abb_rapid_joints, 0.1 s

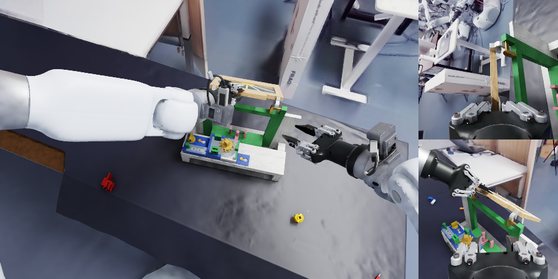R joints 46 21 -76 103 81 -31 -30, 555 -148 316, 48 66 -58, 82 -58 1, 45. L joints -71 -71 116 -101 -74 15 -12, 658 5 283, 73 -36 -58, -64 -6 -77, 12. Camera 198 -45 898, 42 14 -90, 31 -95 0
T_ROB_R: MoveAbsJ [46.4,20.9,-75.7,102.8,81.1,-31.4,-29.6], vmax, fine, tool0;
T_ROB_R: g_MoveTo 45.1;
T_ROB_L: MoveAbsJ [-70.5,-70.9,116.4,-100.8,-74.1,15.3,-11.7], vmax, fine, tool0;
T_ROB_L: g_MoveTo 12.0;

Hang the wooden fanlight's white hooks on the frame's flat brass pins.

T_ROB_R: g_MoveTo 45.0;
T_ROB_L: MoveAbsJ [-69.8,-70.9,116.7,-100.8,-73.8,15.1,-12.3], vmax, fine, tool0;
T_ROB_L: g_MoveTo 0.0;
